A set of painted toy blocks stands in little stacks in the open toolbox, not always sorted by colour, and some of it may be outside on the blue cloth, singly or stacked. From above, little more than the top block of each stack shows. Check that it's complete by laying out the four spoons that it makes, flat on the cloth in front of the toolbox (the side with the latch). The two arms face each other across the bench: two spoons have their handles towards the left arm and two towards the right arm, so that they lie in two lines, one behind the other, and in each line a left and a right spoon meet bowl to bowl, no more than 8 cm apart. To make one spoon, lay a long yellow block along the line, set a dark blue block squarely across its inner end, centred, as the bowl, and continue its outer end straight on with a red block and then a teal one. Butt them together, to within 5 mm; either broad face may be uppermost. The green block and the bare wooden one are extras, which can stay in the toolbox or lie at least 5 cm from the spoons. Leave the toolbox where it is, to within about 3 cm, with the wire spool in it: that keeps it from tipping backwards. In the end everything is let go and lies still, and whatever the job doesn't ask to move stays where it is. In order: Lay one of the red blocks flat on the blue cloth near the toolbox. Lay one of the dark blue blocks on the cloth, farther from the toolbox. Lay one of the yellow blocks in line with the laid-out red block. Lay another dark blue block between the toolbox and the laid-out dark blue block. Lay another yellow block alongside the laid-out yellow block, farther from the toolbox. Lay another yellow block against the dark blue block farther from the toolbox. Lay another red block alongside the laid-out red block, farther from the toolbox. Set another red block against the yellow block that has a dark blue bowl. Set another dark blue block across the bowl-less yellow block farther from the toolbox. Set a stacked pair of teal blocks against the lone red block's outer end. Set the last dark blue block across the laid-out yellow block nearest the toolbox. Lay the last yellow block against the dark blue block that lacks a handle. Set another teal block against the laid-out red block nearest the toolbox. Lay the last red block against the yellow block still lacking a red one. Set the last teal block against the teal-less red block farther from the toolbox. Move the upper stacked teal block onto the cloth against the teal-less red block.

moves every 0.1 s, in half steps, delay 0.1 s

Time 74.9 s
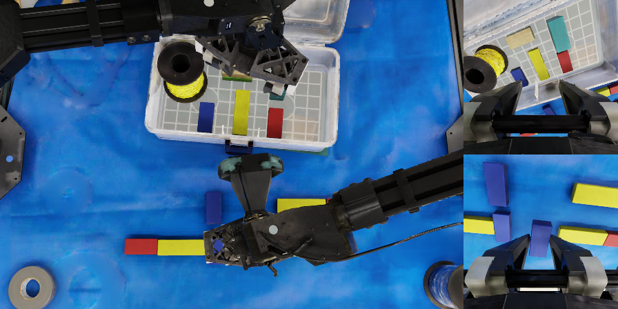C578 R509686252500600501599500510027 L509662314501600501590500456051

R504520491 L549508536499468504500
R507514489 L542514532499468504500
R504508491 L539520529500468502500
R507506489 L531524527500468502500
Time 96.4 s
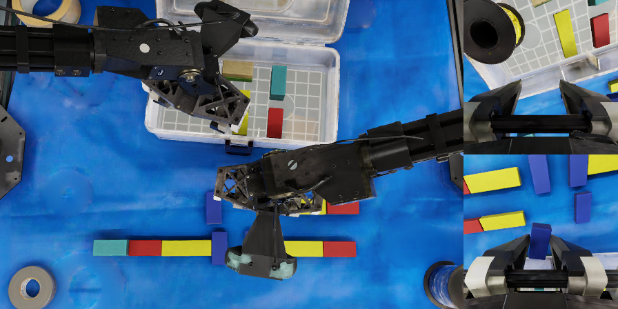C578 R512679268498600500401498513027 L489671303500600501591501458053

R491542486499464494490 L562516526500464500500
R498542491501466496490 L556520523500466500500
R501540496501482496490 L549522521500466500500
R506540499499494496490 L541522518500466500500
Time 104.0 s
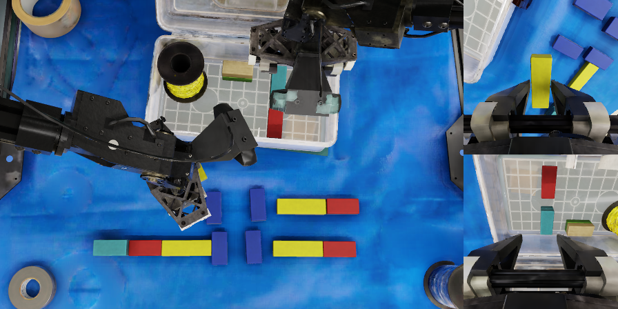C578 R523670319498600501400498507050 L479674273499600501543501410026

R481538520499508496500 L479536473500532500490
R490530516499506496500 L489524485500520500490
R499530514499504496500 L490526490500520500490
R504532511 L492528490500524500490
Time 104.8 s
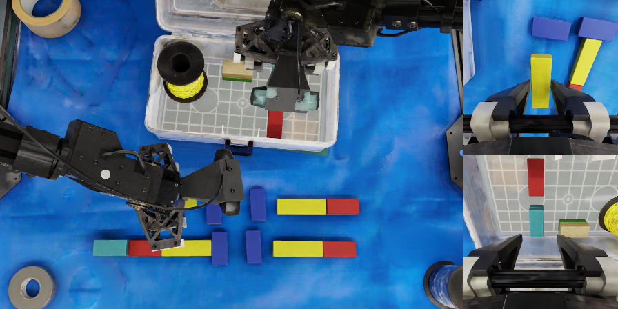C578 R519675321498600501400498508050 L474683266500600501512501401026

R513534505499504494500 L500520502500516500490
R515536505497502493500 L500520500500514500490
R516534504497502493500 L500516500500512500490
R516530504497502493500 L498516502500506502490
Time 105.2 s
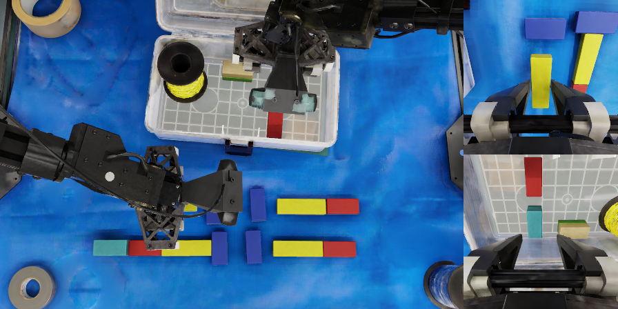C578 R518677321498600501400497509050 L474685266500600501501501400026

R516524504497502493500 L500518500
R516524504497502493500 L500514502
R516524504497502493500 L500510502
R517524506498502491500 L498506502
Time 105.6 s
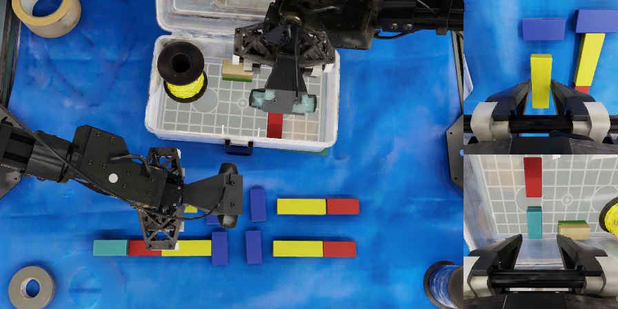C578 R518678321498600501400498509050 L474687266500600501499501400026

R511516505499502494500 L498506502
R508510502 L498506502
R504504501 L500504502
R504502501
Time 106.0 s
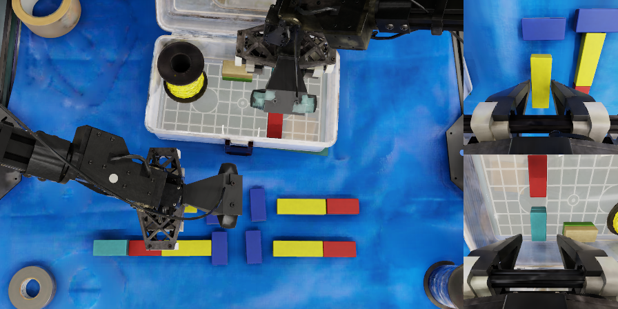C578 R520680322500600500400500510050 L474688266500600501499501400026

hold
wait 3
R500516500 L500512500
R500532500 L500524500500496500490
R498540500 L511524498500496498490
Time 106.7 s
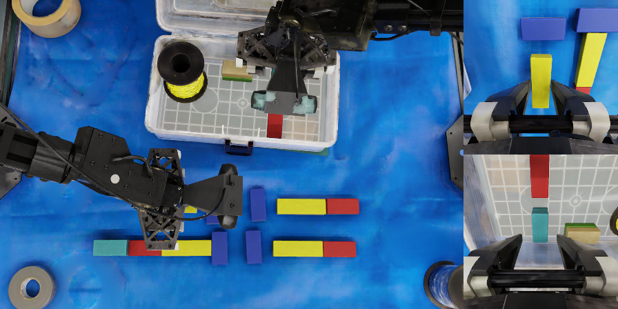C578 R520682322501600500400501510050 L474689266499600501499501400026

R498540500 L521518497
R500530500500502502489 L526510494
R500524500500500502489 L532500493
R498514500500500502468 L532496493499500494490
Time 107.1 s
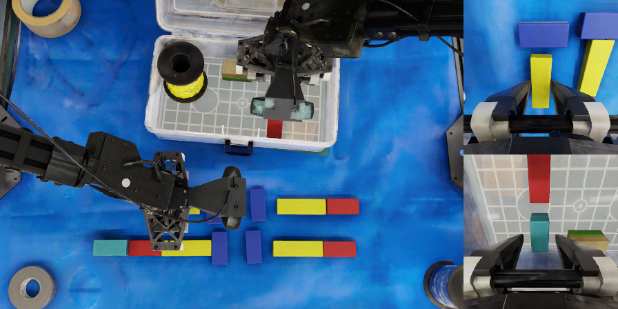C578 R520688322501600500400501510044 L476693266499600501500501400026

R498508500500500500474 L526494494
R500502500500500500485 L522494495
R500502500500500500490 L517492496
R495472503500500502490 L515494497499500496515
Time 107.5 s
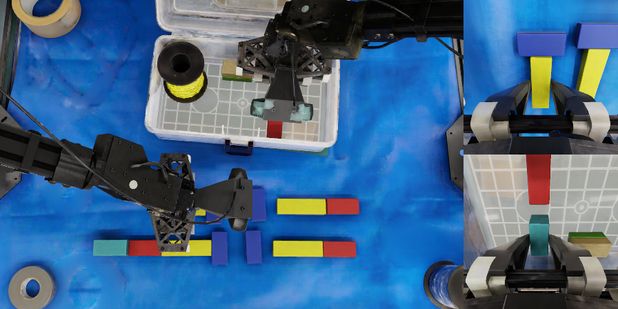C578 R520689322501600500401500510025 L478693265499600501500501400026

R491442504501500504490 L515494497499500496515
R485414505502500509490 L513494497501498496511
R480424506504500511490 L513494497
R498434491502516509490 L509496498
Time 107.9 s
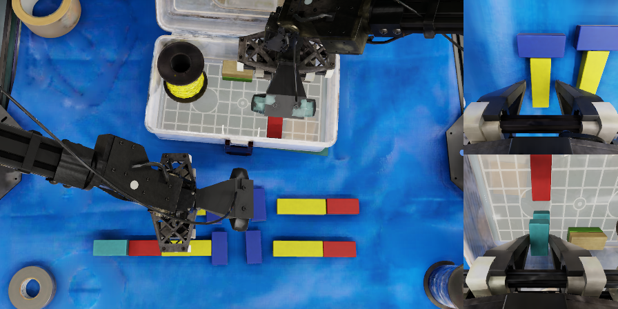C578 R521683322501600500401501510025 L478693265500600501500501400039

R518440475501532504490 L507496497
R530438460501538504490 L505468497
R537444447500532502490 L502438498498500498500
R531450445500524502490 L502424498
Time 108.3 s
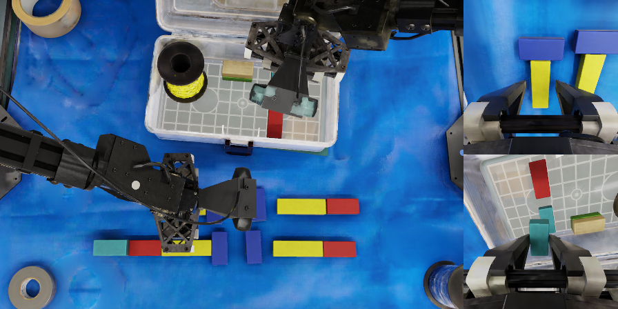C578 R524675319500600500405500530025 L479691265500600501501501400039

R536466440501528504490 L507440497497500493500
R542480434501532504490 L505468497
R533488444501524504490 L502484498
R533492444500524502490 L497462512499488496512
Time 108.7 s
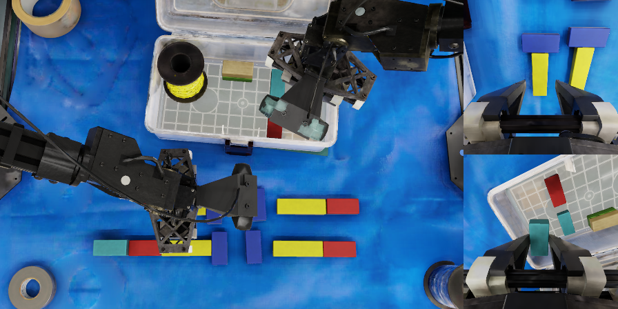C578 R531670309500600500413500548025 L479685265501600501501501400039

R540494439500530502490 L492440527498472498512
R533494446500524502490 L491442529498472498506
R531494445499522504490 L498442545498472498500
R535496446499526504490 L505438552498470498500
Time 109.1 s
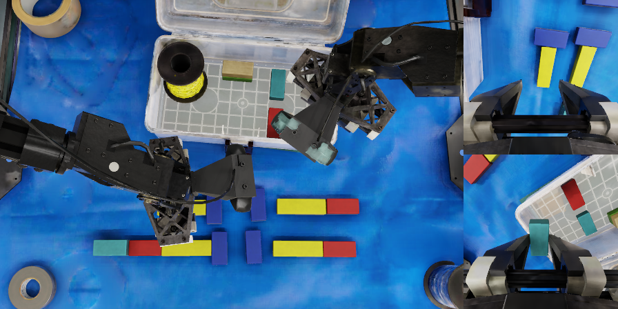C578 R538670301501600500423500563025 L478678269501600501513501401051

R533496446499526504490 L508438557500470498500
R536496440499526504490 L522460565500468498500
R541498436500530502490 L536482570500466498500
R535498444500524502490 L533496561500470500500
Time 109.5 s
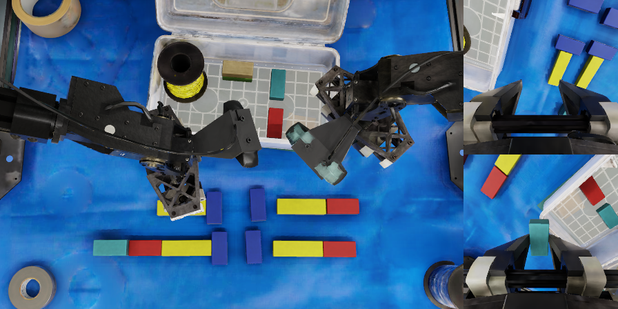C578 R545670292500600500436500577025 L481670278501600501531501405051

R535506444500522502490 L543502557500468502500
R538514443500526502490 L552500553500466502500
R532516448500522502490 L549498548500470500500
R529518451500522502490 L555498547500470500500
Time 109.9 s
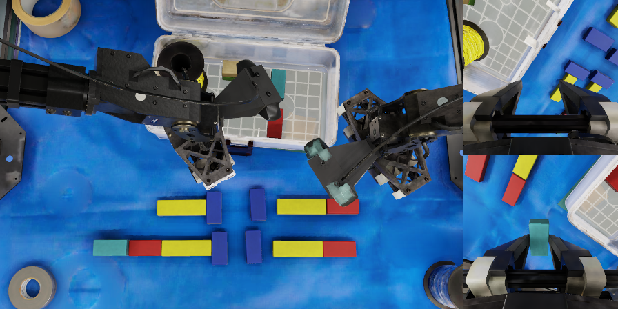C578 R552671283500600500451500587025 L489670288501600501549501413051

R531522456500526502490 L561498547500468500500
R525518461500522502490 L554498541500472500500
R523520462500522502490 L559496540500470500500
R523524462500524502490 L567496540500466500500
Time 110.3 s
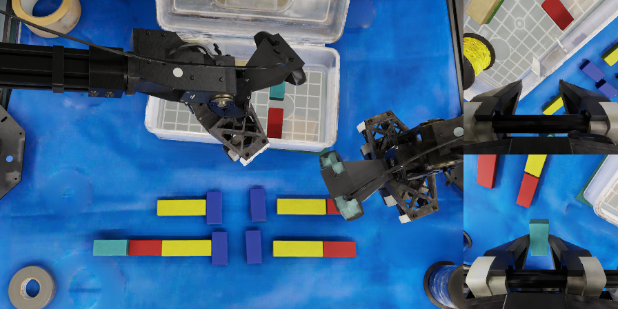C578 R557675276500600500467500594025 L499671295500600501564501423051

R519520469500518500490 L554496533500472500500
R517522471500520500490 L552494534500470498500
R519526469500528500490 L558494534500464500500
R519530471500532500490 L556502533500460500500
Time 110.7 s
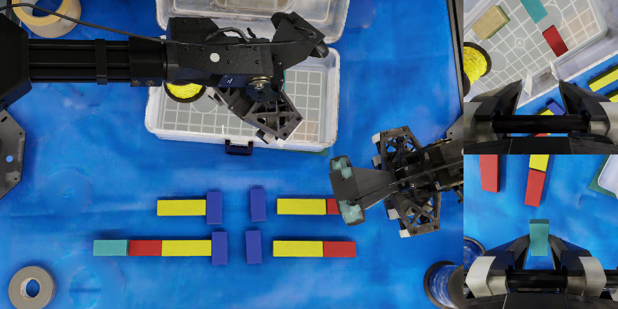C578 R561678272500600500483500598025 L509671301500600501578501437051

R516532475500530500490 L546512531500460500500
R510532484500520500490 L537520525500462500500
R504530491500512498490 L532524522500464500500
R501528494 L527524518500466500500
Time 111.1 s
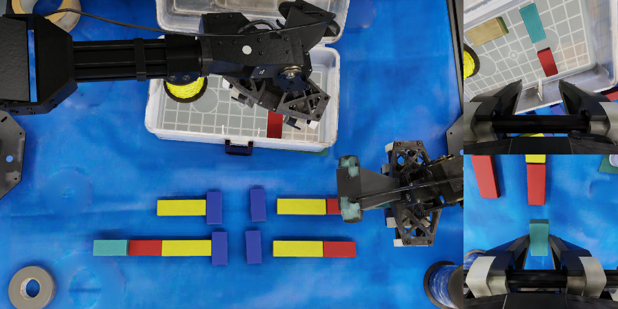C578 R563683268500600500500500600025 L517675305499600501591502458051

R501524496 L521520515500468500500
R501518496 L512510511500478498500
R501514496 L506508510500476498500
R501514496 L503508507500474498500
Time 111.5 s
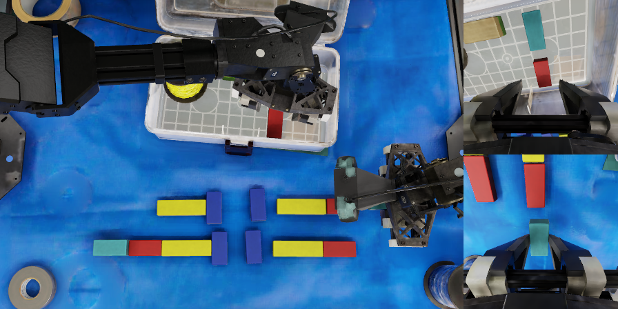C578 R563686268500600500502500600025 L520680307498600500597502474051

R501514496 L501508506500476500500
R501510496 L499506506500482500500
R503506497 L496510507500486500500
R503504497 L496506507500490500500
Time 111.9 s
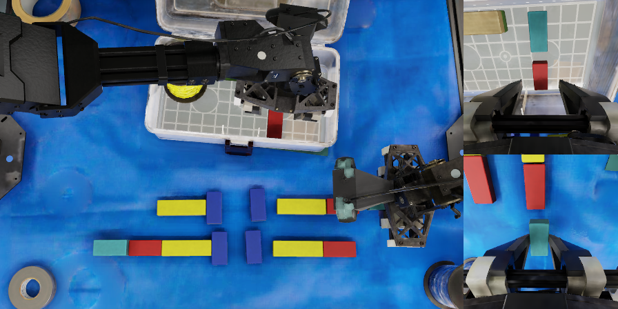C578 R563688268500600500502500600025 L521682307498600500599502487051

R503504497 L492512506500494500500
R501504496 L492514506
L492510506
L493502505
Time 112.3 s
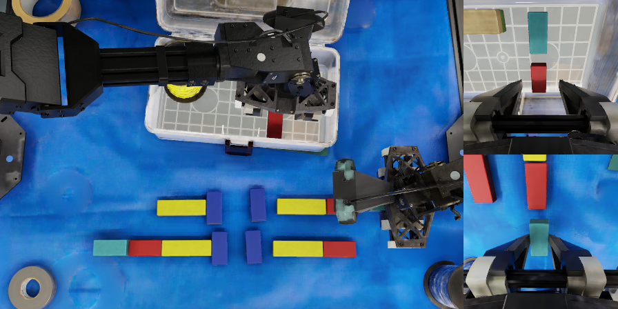C578 R564688268500600500502500600025 L521684307499600500599501489051

L491502504
L491502504
L491500504
L491500504
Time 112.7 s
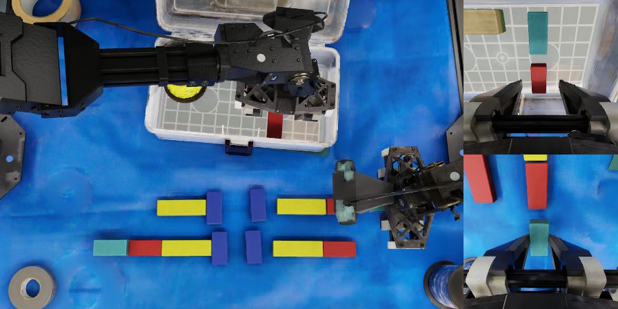C578 R564688268500600500502500600025 L521684307499600500599501489051

L495498505
L497494503
L500492502
L500494500
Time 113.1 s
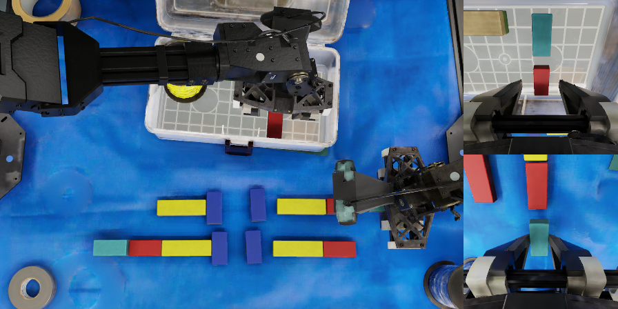C578 R564688268500600500502500600025 L520685308498600500599502490051

L502492500
L502492500
L502492500
L502492500
R500512500 L500516500
R499524496 L496540499
R488524497500500502490 L496548499
R476518499499502504490 L496546499
R473510500 L496536499
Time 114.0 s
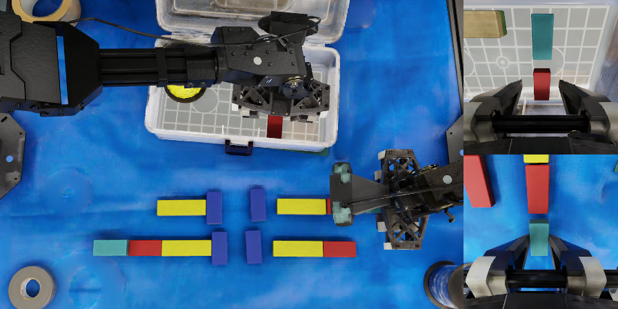C578 R563692267500600500502500600025 L520688308500600500600500490051

R471502502 L496530499
R463498502 L494526499
R458496503 L494526499
R461496501 L494526499
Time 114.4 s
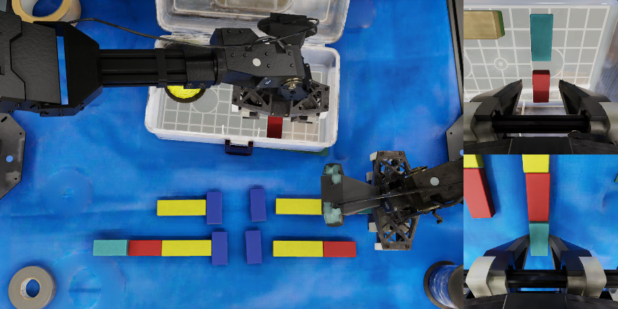C578 R560693267500600500503500600025 L520689308501600501600499490051

R467496503 L494526499
R471496502 L496520499501500504463
R473494502 L498514500500500502463
R479494501 L498508498500500502477
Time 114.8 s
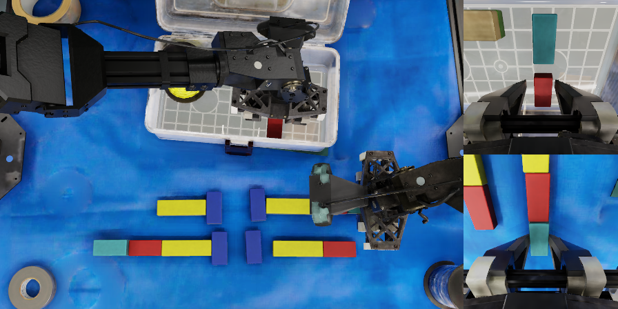C578 R556694267500600500503500600025 L519692308499600500600501490032

R484494500 L500504498500500500489
R487496501499500504516 L500502498500500500489
R487496501499500504516 L500502498500500500489
R487496501499500504511 L504472499500500498490
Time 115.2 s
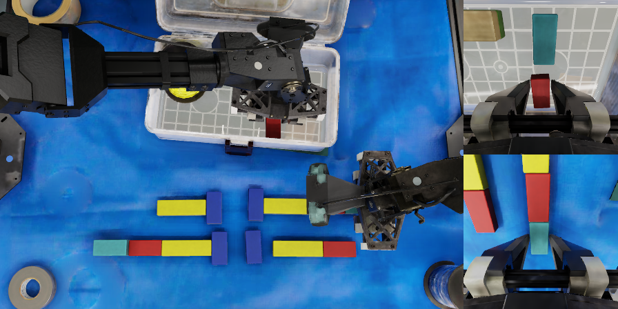C578 R555694267500600500503500600034 L519692308499600500600501490026

R489496502 L508442500501500494490
R489496502 L514420501502500492490
R493460503 L516394502502502490490
R494424501 L514378501503502488490
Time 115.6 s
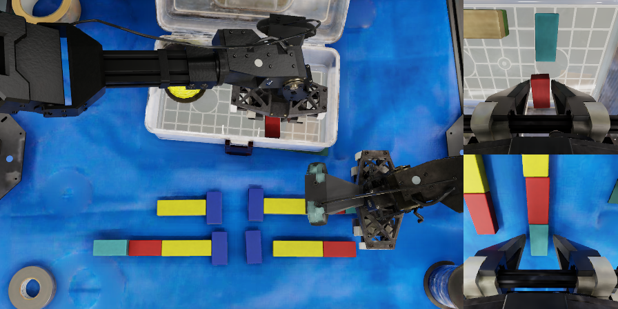C578 R554693268499600500503500600039 L519688308497600500600503491026

R496434499 L510374500502500490490
R498466500 L508376500502500490490
R498488500 L506400499502502492490
R498492500 L492434492501518494490
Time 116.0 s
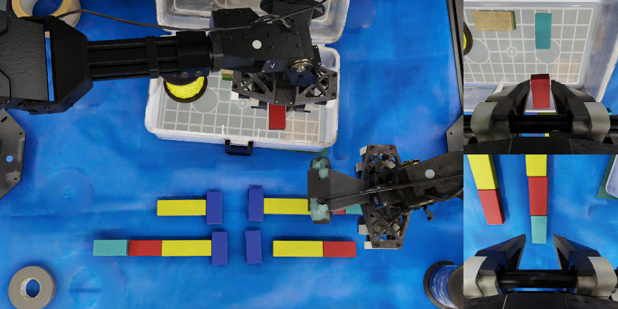C578 R554685268499600500503500600039 L519674308499600500600501491026

R496494499 L473464482501534496490
R507478514500484502500 L453474465501542496490
R519464527500468502500 L441478454501544496490
R519472525500474500500 L458478458501530494490
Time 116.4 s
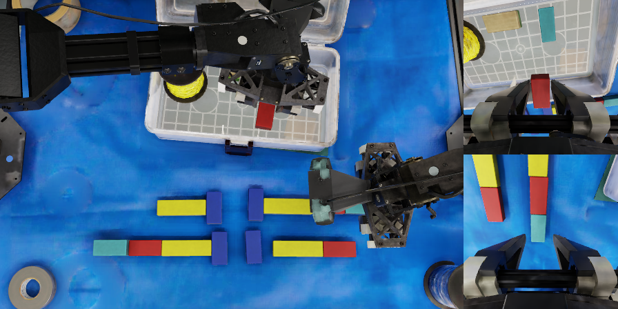C578 R554682269498600500496500600039 L513670305498600501596502473026

R522478540501476496500 L456480457501530494490
R524476557503470495500 L447484455501534496490
R522478556503476497500 L454482461501530496490
R510476556502476498500 L454484459501530496490
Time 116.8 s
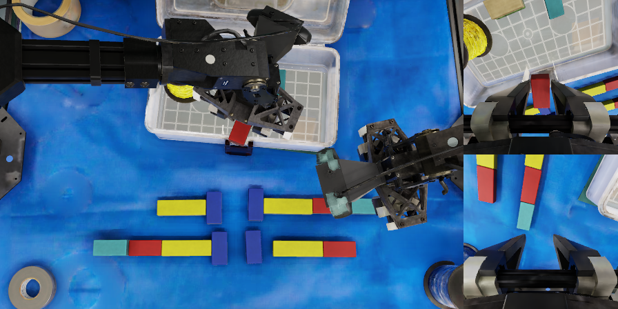C578 R555676276497600500477499597039 L505670299499600501590501456026

R499472559500474498500 L452486460501532496490
R490466563500474500500 L450486460501532496490
R479476567500474500500 L445488455501534496490
R470490569500470498500 L440488449501538496490
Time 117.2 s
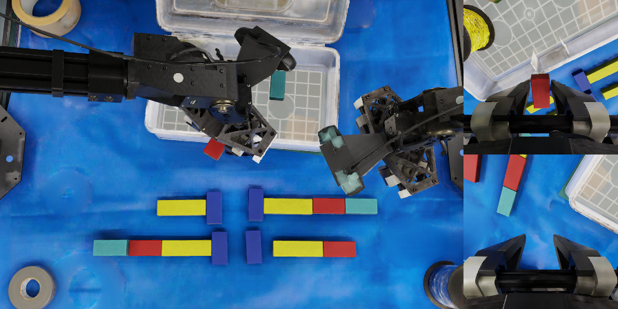C578 R555671286498600501460499591039 L496670292499600501581501441026

R473500557501476496500 L450490458501532496490
R467504556501474496500 L448498458500532498490
R459504556500470498500 L442508456500534498490
R462504549500474498500 L450508460500532498490
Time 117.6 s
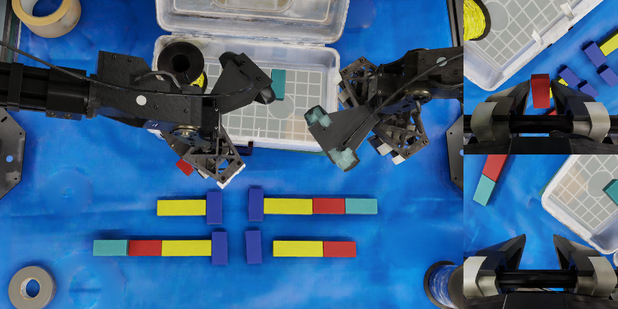C578 R549670297498600501443498582039 L487670285500600501568501426026

R456502550500476498500 L450510458500532498490
R450502550498470498500 L444514459500534498490
R455502543498474500500 L451512462500530498490
R451502542498474500500 L455512463500530498490
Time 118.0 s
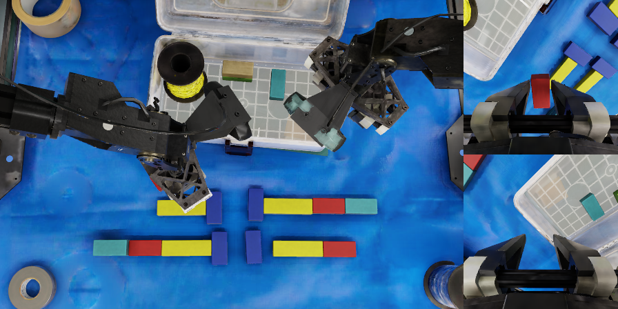C578 R542670306498600501429498570039 L477673278500600501553501415026

R443502544500470498500 L453516465500534498490
R454502533500478498500 L461512471500528498490
R456508531498476500500 L463516471500530500490
R451514534498468498500 L460522470502534502490
